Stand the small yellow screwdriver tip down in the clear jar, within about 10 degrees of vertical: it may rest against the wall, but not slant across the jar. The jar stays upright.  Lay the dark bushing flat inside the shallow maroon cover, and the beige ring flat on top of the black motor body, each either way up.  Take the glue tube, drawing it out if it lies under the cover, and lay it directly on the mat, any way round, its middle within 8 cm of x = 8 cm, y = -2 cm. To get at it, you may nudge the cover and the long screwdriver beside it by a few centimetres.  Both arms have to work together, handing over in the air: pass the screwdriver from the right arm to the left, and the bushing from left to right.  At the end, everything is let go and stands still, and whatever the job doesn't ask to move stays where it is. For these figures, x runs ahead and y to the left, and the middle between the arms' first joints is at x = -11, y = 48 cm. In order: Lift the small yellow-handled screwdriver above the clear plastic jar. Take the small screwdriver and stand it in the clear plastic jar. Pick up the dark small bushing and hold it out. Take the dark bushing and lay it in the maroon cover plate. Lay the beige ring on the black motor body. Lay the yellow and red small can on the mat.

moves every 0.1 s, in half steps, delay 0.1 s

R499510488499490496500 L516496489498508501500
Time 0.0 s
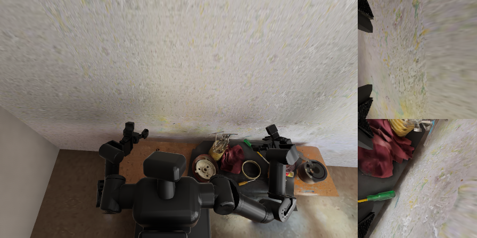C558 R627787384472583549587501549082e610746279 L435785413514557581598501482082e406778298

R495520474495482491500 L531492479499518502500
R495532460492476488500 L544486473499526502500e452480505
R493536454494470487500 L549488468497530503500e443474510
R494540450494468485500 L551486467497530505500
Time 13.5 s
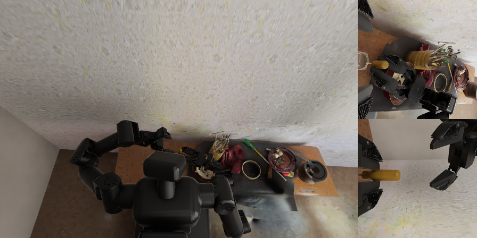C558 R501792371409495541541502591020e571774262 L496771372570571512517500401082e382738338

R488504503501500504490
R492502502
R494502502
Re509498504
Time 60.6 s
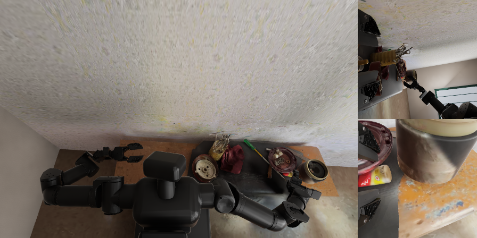C558 R699836340543576549473563427049e613737272 L448772362599505510509518402042e359722299

R509516510499498498500
R509514510
R505508505
R504506505
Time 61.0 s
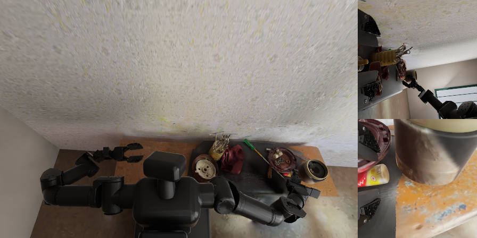C558 R700839342543575550473563427049e613740277 L448772362599505510509518402042e359722299

R505506505
R506508507
R506506507
R506506507
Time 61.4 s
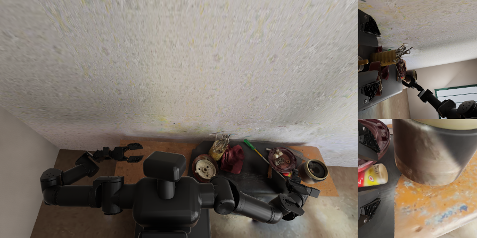C558 R701840343543575550473563427049e613741280 L448772362599505510509518402042e359722299

R503504503499498498483
R502502499499500498483
R499502498498500501486
R498504499498498501493
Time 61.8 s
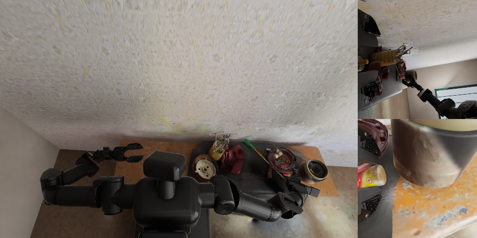C558 R702840344544575550474563427036e613742282 L448772362599505510509518402042e359722299

hold
hold
hold
R498502499500500500506
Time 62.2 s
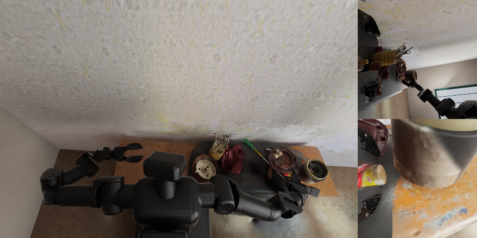C558 R702840344543575550474563427036e613742282 L448772362599505510509518402042e359722299

hold
hold
hold
hold
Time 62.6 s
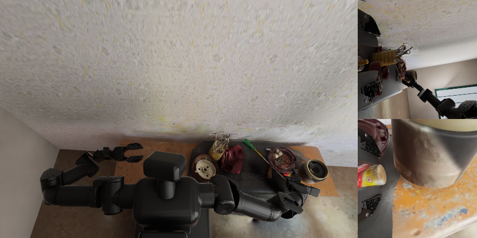C558 R702840344543575550475563427036e612742280 L448772362599505510509518402042e359722299

R502502485500512500500
R504502470500524500500
R504502462498530501500
R504500462499530502500
R502500464500528500500
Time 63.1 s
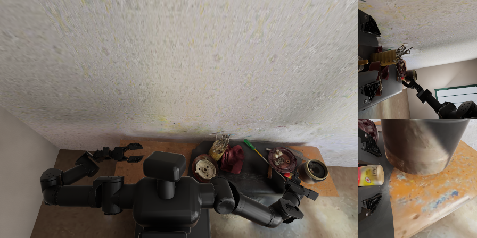C558 R703840337552575540460563433035e611742273 L448772362599505510509518402042e359722299

R504500468500526500500e482518472
R502500477500520500500e482520480
R503498487502512501500
R503498489501510502500
